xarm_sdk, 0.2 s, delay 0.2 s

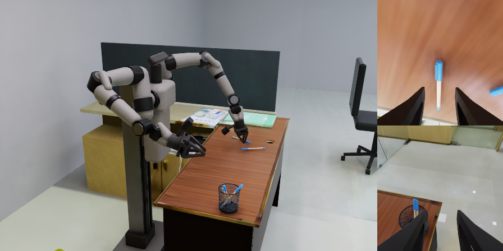R 402 -437 299, 93 19 -32, 20 -98 0, 35. L 437 304 60, 23 10 -97, -41 91 0, 34. Base. Camera 741 -1628 857, -30 89 -34, 95 31 0
right.set_servo_cartesian([402.2, -436.6, 299.1, -179.6, -71.4, 11.2])
right.set_gripper_position(331)
left.set_servo_cartesian([436.7, 304.2, 59.8, -179.9, 14.6, -155.7])
left.set_gripper_position(319)
base.move(0.0, 0.0, 0.0)

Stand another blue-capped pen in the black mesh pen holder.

right.set_servo_cartesian([402.1, -436.7, 299.0, -179.5, -71.4, 11.1])
right.set_gripper_position(330)
left.set_servo_cartesian([446.8, 304.6, 58.3, -179.5, 15.7, -156.0])
left.set_gripper_position(330)
base.move(0.0, 0.1, 0.0)
